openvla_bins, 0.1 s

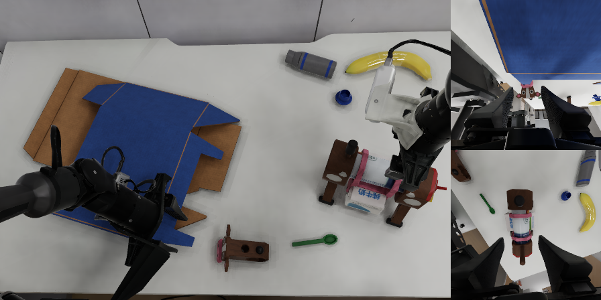R 278 7 697, -7 36 93, 35 -87 36, 64. L -93 150 780, 54 46 71, 27 -89 37, 53. Camera 851, -5 -40 -92

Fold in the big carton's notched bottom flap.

128 128 128 128 128 128 164 118 119 124 131 130 131 116
